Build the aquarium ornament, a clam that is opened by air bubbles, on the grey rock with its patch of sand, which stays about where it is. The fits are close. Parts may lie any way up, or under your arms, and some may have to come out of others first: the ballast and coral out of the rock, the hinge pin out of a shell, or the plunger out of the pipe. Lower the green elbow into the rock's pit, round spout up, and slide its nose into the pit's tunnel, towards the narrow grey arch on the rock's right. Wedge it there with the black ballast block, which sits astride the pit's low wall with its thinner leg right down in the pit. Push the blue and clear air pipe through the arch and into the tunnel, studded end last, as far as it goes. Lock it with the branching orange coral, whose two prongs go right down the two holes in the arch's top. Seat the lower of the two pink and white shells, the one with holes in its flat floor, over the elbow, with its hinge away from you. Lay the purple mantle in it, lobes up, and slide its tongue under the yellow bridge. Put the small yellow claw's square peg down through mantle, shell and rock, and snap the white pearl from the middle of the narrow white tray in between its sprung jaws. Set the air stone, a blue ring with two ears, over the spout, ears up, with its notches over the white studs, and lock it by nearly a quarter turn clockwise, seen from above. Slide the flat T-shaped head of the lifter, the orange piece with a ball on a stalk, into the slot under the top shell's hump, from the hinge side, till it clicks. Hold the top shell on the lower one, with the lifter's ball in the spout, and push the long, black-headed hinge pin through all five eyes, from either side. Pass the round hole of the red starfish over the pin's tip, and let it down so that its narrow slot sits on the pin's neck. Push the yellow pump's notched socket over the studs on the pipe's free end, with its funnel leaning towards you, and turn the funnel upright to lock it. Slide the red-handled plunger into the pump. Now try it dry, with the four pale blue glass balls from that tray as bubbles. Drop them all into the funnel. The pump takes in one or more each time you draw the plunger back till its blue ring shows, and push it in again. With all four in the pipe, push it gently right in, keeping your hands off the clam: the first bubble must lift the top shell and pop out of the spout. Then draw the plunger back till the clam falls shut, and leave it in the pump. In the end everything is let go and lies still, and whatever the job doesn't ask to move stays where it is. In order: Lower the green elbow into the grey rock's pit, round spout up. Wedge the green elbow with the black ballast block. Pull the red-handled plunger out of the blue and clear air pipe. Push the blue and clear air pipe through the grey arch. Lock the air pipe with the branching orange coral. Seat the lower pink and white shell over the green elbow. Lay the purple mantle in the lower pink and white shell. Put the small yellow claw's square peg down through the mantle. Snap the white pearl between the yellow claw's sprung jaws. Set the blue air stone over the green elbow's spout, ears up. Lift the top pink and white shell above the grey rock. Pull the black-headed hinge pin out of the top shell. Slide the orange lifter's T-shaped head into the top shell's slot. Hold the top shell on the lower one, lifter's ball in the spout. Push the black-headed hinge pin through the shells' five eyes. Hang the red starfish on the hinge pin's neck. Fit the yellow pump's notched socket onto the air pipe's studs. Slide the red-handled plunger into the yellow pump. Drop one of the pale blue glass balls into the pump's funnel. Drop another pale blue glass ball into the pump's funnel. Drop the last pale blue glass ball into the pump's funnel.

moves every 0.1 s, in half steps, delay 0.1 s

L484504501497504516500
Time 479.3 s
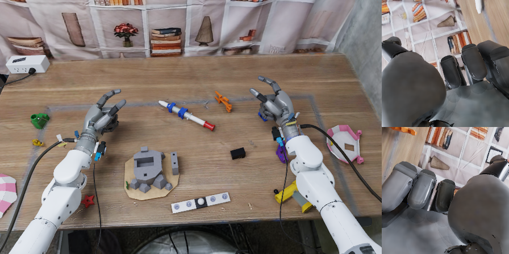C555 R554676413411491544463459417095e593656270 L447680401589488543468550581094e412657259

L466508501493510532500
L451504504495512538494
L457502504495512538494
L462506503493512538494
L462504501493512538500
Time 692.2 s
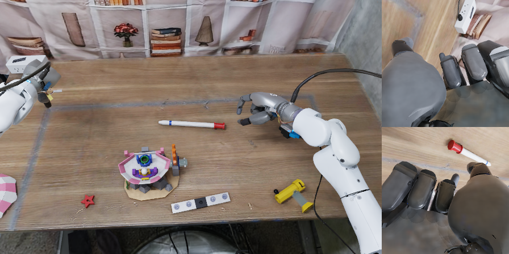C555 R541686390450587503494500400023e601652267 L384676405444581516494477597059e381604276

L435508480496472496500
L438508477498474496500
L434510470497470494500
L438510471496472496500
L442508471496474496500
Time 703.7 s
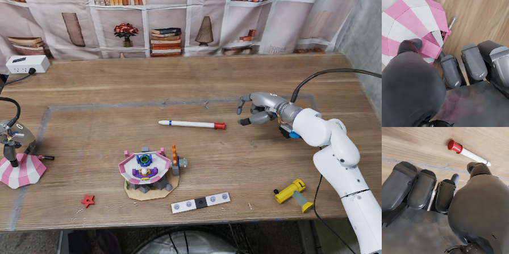C555 R541686390450587503494500400023e601652267 L362708362448582476501529596034e383621265

L500500500500500500526
L500500500500500500526
L500500500500500500513
hold
hold
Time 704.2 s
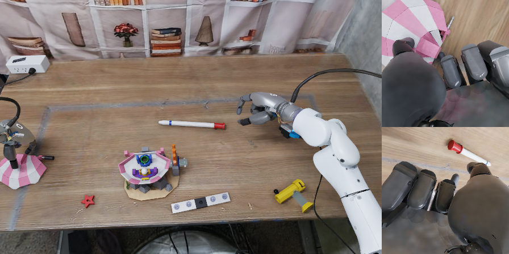C555 R541686390450587503494500400023e601652267 L362708362448582476501529596055e382621265

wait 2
L508486503
L515474507
L519464512504496498500
L517462511508490495500
L510472503515482493500
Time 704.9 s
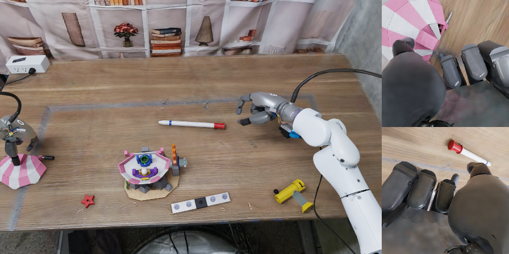C555 R541686390450587503494500400023e601652267 L365702364451584476498526596055e382620262

L504484498517476491500
L499494492519474488500
L499498492521472486500
L493500487519470488500
L497502488519470488500e503522446
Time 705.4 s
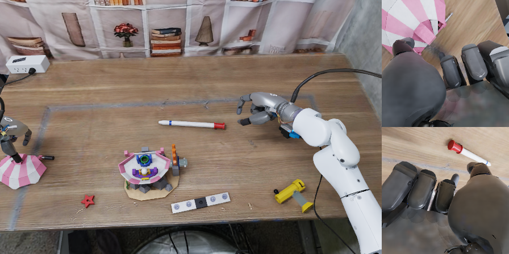C555 R541686390450587503494500400023e601652267 L365700364465592481478512597055e379620252

L499500488521470488500e507532446
L501498490521468484500
L499496492521468486495
L499498492521470486495
L503500490521470486500
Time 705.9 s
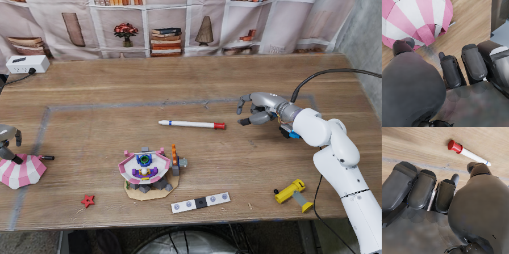C555 R541686390450587503494500400023e601652267 L364700362482598492450498586052e382627240

L501498492521470486500
L503496494523470486500
L501496494523470486500
L501496492521468484500
L501496494521468484500
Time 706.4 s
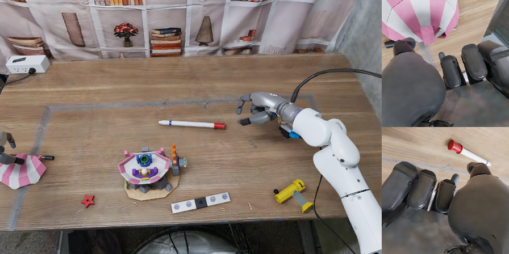C555 R541686390450587503494500400023e601652267 L363700360494600507429491570052e387636232

L500494496523470486500
L500494496521470486500
L499496494521470486495
L500492498523470486495
L500494498523468486500
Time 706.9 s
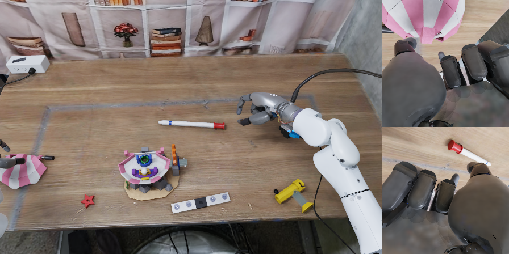C555 R541686390450587503494500400023e601652267 L363700359502597525412490546048e397648228

L500492498523468484500
L502494498523470484500
L500494498523470486500
L496492498521468486500
L498492498521468484500
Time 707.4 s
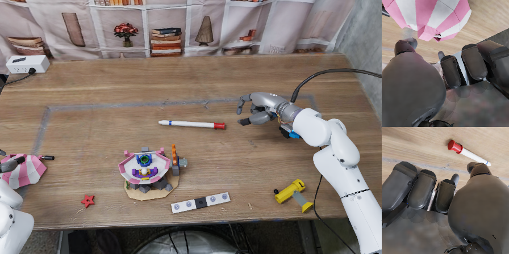C555 R541686390450587503494500400023e601652267 L362699357504590544402495517047e410658228

L498490502515482491500
L500494502506494497500
L496492502
L498494500
L498494500
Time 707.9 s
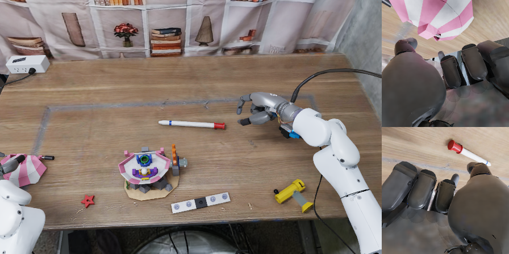C555 R541686390450587503494500400023e601652267 L362699357503586551400500506047e418662230

L498496500
hold
hold
L501514508
L503528514500498500500
L505532514
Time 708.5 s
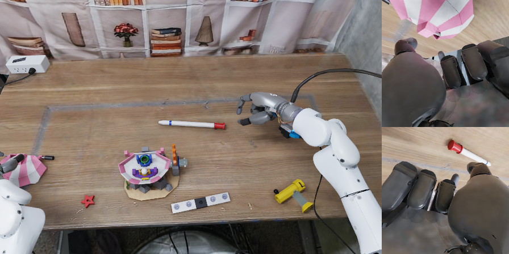C555 R541686390450587503494500400023e601652267 L362699358502585552400500505047e418663231

L507526515
L505520512
L505520510
L505518508
L505516508
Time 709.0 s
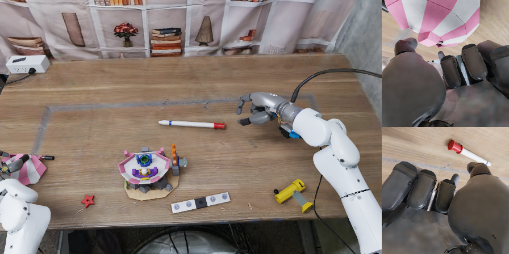C555 R541686390450587503494500400023e601652267 L362704360502585552400500505047e420664234

L505516510
L505516510
L503514508
L503508506498500500465
L504506502498500500465
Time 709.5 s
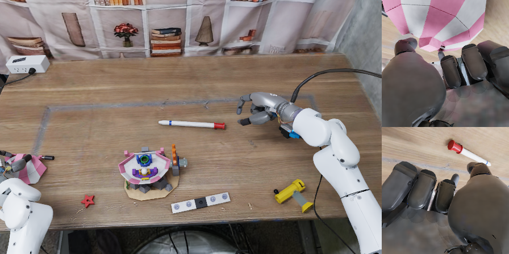C555 R541686390450587503494500400023e601652267 L362707362502586552400500505035e421664236

L504504502500500500489
L504504500500500500495
L504504500500500500495
L504504500500500500495
L504504500498500500505
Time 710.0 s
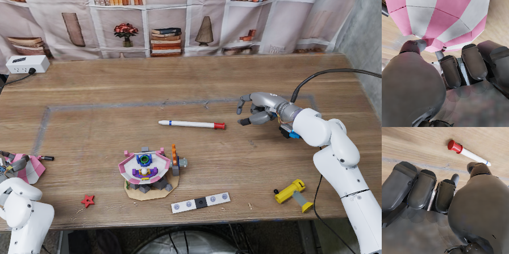C555 R541686390450587503494500400023e601652267 L362707362502585552400500504019e421664236

L502504500
hold
hold
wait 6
L502482500
L502462500
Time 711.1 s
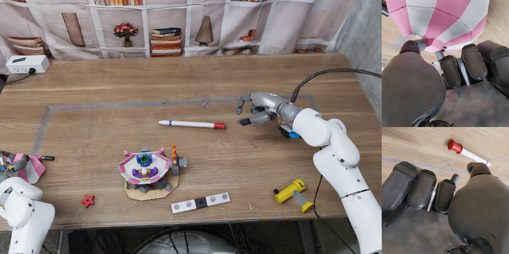C555 R541686390450587503494500400023e601652267 L362707362502586551400500504019e421664237

L500466502
L496470506506502504500
L496482504
L492482503
L492480505
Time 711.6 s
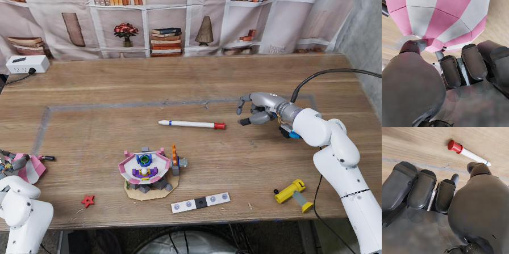C555 R541686390450587503494500400023e601652267 L364705362504586550400501505019e420664236

L492482505
L496486504
L498492502
L498496502
hold
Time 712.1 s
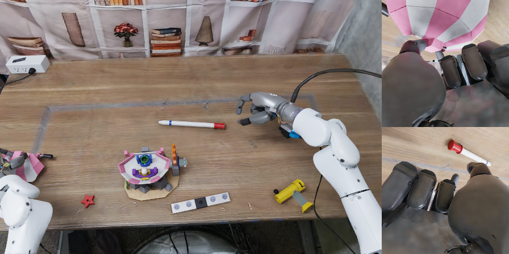C555 R541686390450587503494500400023e601652267 L363703362502586552400500505019e419663236

hold
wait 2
Le472488498
Le446476495
Le434466496
L506500501e434462500
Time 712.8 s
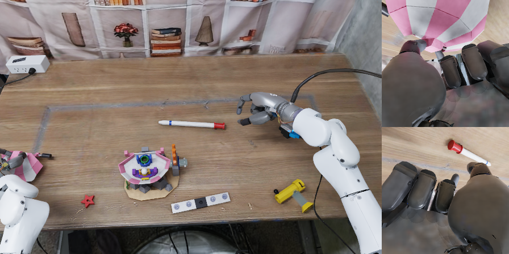C555 R541686390450587503494500400023e601652267 L363703363503585553400501505019e413660236

L498500496e430456502
L493496493497498506500e423446506
L491496491496498506500e433450506
L495500492
L495502492
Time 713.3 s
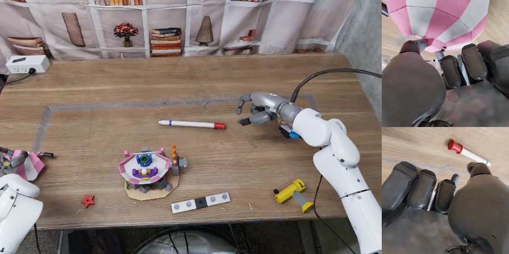C555 R541686390450587503494500400023e601652267 L363702363503585552400500505019e403654236

L497502494e472476504
L498502496
L502504498
L502506498
L500504498
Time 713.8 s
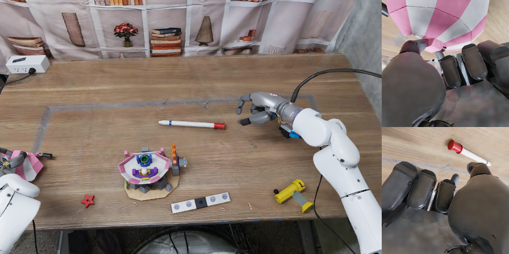C555 R541686390450587503494500400023e601652267 L363702363502586551400499505019e400652236

hold
hold
hold
hold
Re524480504
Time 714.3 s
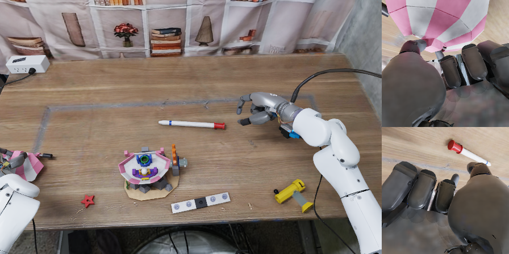C555 R541686390450587503494500400023e601651267 L363703363502586551400500504019e399651236

Re544460508
Re551450512
R496502498e549444516
Re553436519
R504504498e552426521
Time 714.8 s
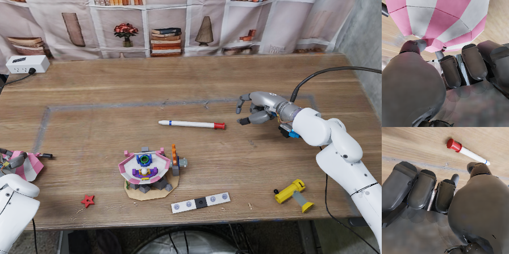C555 R540685390449586503494500400024e609643269 L363703363502586551400500504019e399651236

R506508497e550420524
R510510497e548416526
R514510497e540422525
R518508500
R518506500
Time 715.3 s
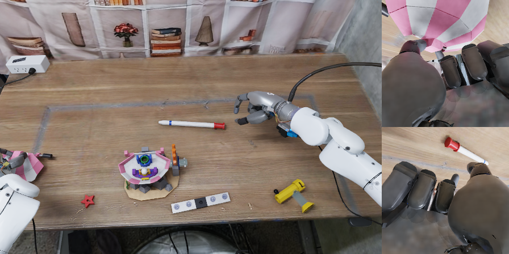C555 R539685390450586503496500400024e617631274 L363703363502586551400500504019e399651236

R518504502
R514500503
R508500503
R504500500
hold
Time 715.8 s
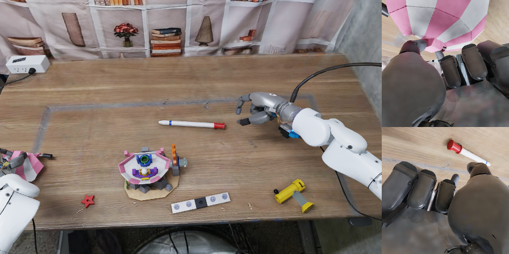C555 R541686390450587503494500400024e619628275 L363703363502586551400500504019e399651236

hold
R486486497492506503500 L528488502504506498500
R473472492483510507500 L556476507508510497500
R461460489481510508500 L569470510510512497500
R461460491483512509500 L569468512510512497500
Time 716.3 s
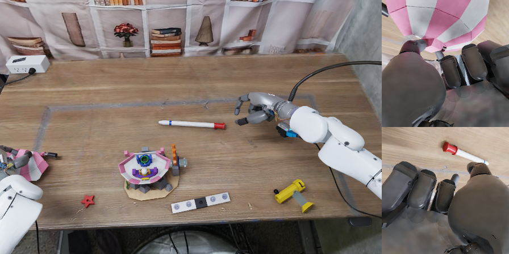C555 R537683388447585497488489401024e618627276 L371699363506584554400501509019e400651234

R461464491481512510500 L571470512508514497500
R461466489481510510500 L573472510508514495500
R462466493481512508500 L573470510508514495500
R462466493481512508500 L573470510508514495500
R461468491483510509500 L573470510510514497500
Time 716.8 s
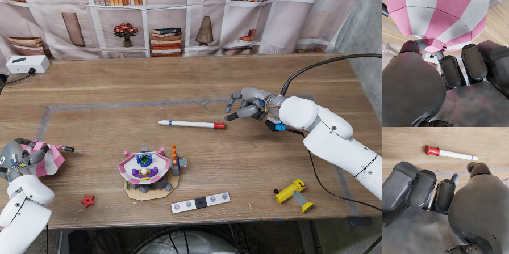C555 R528676385439579488478469407024e614629281 L387692366515580559402503520019e401652231

R461472489481510508505 L573470510510512497500
R461474489479512510505 L576472508508512495500
R463474489481512508500 L574472508508514495500
R465476491481512508500 L571470510508514497500
R463476491481512508500 L571470510508514497500
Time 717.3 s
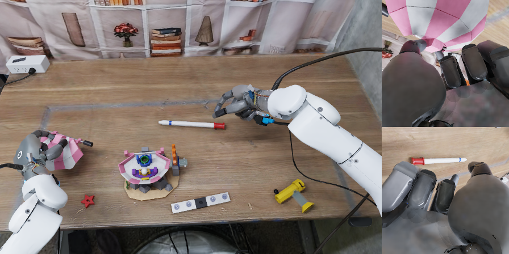C555 R519670382432571482472452417027e608633289 L404686368523575562405504531018e402653230

R463478489481512508500 L573468510510514495500
R463478489481510510500 L571466510510512495500
R465480491481512510500 L573468510510512495500
R468480495481514508500 L573470510508514497500
R466482495479512508500 L573468510508514497500
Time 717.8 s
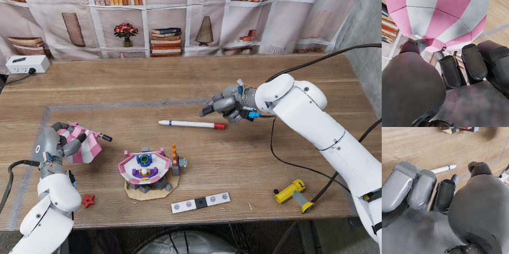C555 R510667378425562477469436429027e600634297 L419680370531569565408504540018e403654231

R476482502481514506500 L573466510510514495500
R478484504482516504500 L573466510510514495500
R476490502482516504500e493458536 L573468510508512495500
R476492502482514504500 L575466510510512495500
R476494502481514506500 L573466510510514495500
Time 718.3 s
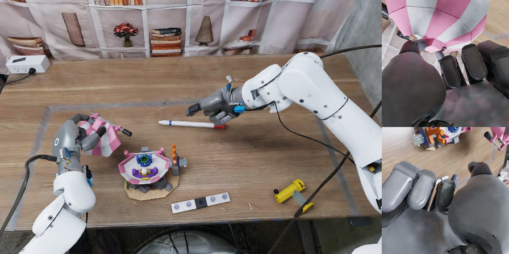C555 R500663375417550475468421448027e599623306 L437672373541563566414504550018e405655234

R470496497479514508500 L574468508508514497500
R472500496479514506500e488484519 L574466508508514497500
R474502496481512506500e499474516 L570470508508512495500
R488504503490508503500 L546480506506508497500
R498506504 L538482505506508497500
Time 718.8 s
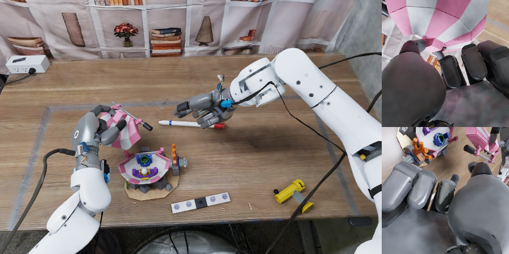C555 R493662373412541476469412464027e596620310 L452666375549558565419502559018e407657238

R502502502 L536482505506506497500
Re518468504 L534484505504506498500
Re522460506 L530488505502506498500
L524488504
R498504498 L520490502502504498500
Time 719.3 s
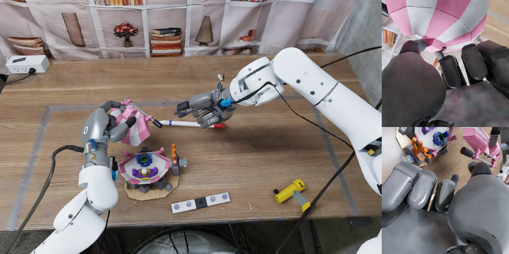C555 R493662374412541476469412465027e598616311 L458663376552555565422502562018e408657240

L520490502
Re516464503 L518490502504504498500
R502498504e518460504 L518492502
L516494501
R498502496 L510496501
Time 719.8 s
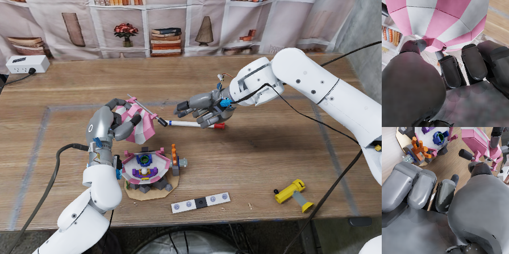C555 R493662374412541476469412465027e599612311 L462661376554553565423501564018e408658241

L504496500
L502496500
L502496500
L502496500
hold
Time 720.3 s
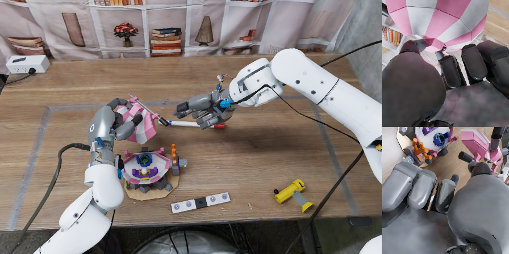C555 R493662374412541476469412465027e599612312 L463661377554553565423501564018e409658242

hold
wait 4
R484506497
R470512493500502498500
R469514489
R477514492
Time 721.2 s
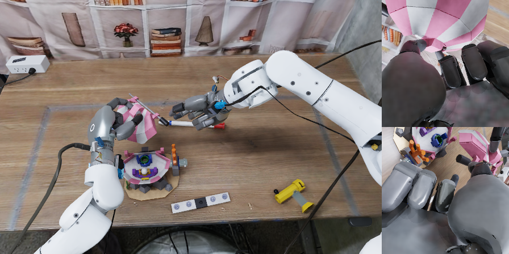C555 R489663373412541477468412465027e598612313 L463661377555553565423501564018e409658242

R482512494e495490508
R483512492e495488508
R488510495
R488508495
R486506497
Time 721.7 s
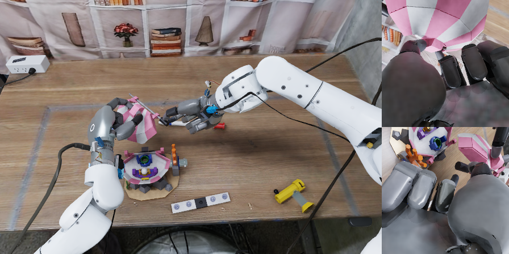C555 R486666372412541477468412465027e596612314 L463661377555553565423501564018e409658242

R486508497
R488508499
R494506499498502500478
R500504500498502500478e502492502
R500504500500500500494e502492502
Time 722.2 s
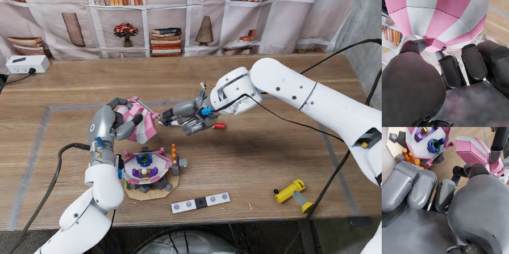C555 R483666371412541477468412466012e595612315 L463661377554553565423501564018e409658242

hold
hold
hold
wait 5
R506500495
R511500489
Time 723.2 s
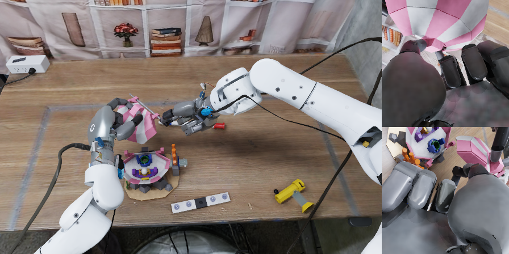C555 R483667371412541477468412465012e595611315 L463661377555553565423501564018e409658242

R513500487
R513500487
R509500491
R507500493
R509500491
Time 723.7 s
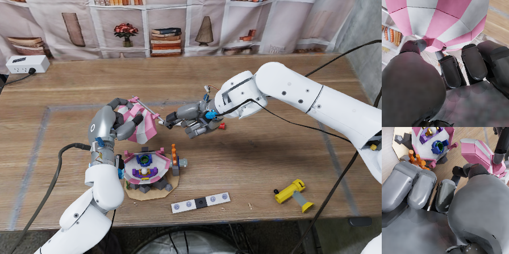C555 R486667369412541477468412465012e598611313 L463661376555553565423501564018e409658242

R511500489
R511500489
R506500495
R502500496
hold
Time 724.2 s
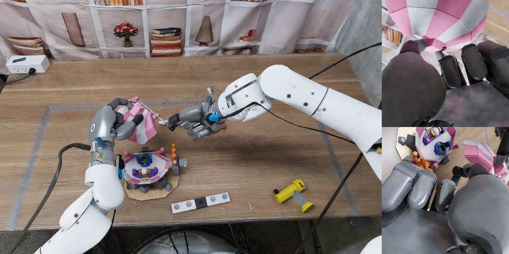C555 R487666367412541477468412465012e600611311 L463661376555553565423501564018e409658242

hold
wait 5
R504500498
R506500495
R509500493
R508500495
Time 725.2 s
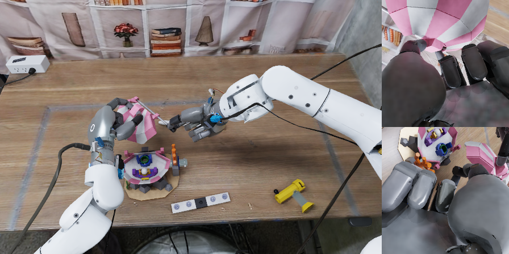C555 R488667366412541477468412465012e601611311 L463661377555553565423501564018e409658242

R504500496
hold
hold
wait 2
R513500489
R526500478
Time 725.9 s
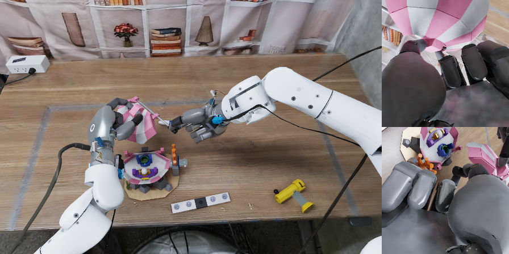C555 R490667365412541477468412465012e602611309 L463661377555553565423501564018e409658242

R531498470
R531498468
R531498470
R529498470
R516496481
